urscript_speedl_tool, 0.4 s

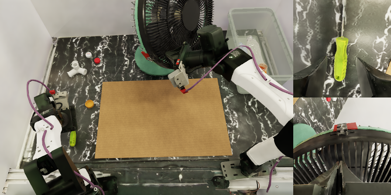R 45 642 542, -85 45 27, -41 -89 20, 0. L -366 883 375, -7 89 45, 99 -1 16, 44. Camera 942, -4 86 50, 100 5 0

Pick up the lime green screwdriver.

speedl(in_tool([0.000, 0.000, 0.000, 0.00, 0.00, 0.00]), a=5) # right
rq_move(255) # right
speedl(in_tool([0.000, 0.001, 0.022, -0.03, 0.01, 0.07]), a=5) # left
rq_move(124) # left
